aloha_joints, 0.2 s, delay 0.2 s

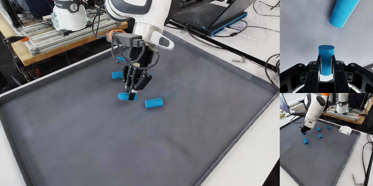R joints 5 31 -8 -119 -69 149 -19, 602 -107 56, 22 -55 -80, 94 -9 33, 19. Camera 926 -347 478, -53 46 -71, 65 76 1
[0.086, 0.537, -0.146, -2.083, -1.199, 2.602, -0.340, 0.22]

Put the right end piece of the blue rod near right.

[0.075, 0.524, -0.139, -2.097, -1.192, 2.603, -0.350, 0.00]
